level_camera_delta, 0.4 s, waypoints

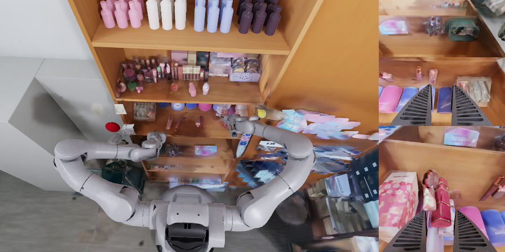R 272 1162 780, -4 76 65, -100 0 -7, 59. L -161 1147 653, 3 70 71, -100 0 4, 43. Camera 1270, 2 85 52, 100 -2 0

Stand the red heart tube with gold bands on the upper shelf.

R498508507500500501499 L500500500500500500501
